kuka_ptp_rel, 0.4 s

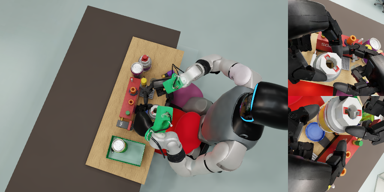R joints -34 -29 36 -24 47 59 -31, 290 31 196, -10 86 -50, 99 12 1, 71, tips -3 43 136, -5 125 129, -42 41 60. L joints -26 27 -11 -28 29 54 -58, 279 59 223, -27 -65 -71, -93 36 2, 40, tips 2 -60 131, -1 -110 127, -42 -41 59. Camera 259 236 1110, 9 -24 -97, -93 -36 0

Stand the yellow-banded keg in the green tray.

R: PTP_REL {A1 0.05, A2 -1.53, A3 -1.70, A4 -0.82, A5 0.89, A6 0.69, A7 0.99}
R: GRIP(81.4)
R: SET_thumb({thumb_x -0.6, thumb_y -2.0, thumb_z -0.1})
R: SET_index({index_x -0.4, index_y 1.2, index_z 0.0})
L: PTP_REL {A1 16.45, A2 2.19, A3 21.30, A4 -0.41, A5 -1.93, A6 -4.66, A7 3.38}
L: GRIP(0.0)
